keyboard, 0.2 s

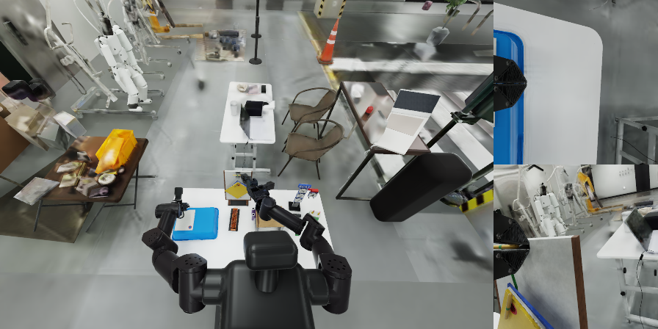R -8 1084 757, -44 38 81, -1 90 -43, 6. L -416 1305 645, -2 86 50, 100 0 4, 0. Camera 1420, 1 79 62, 100 -2 0

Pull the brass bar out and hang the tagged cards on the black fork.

R> a1 f5 w1 x6
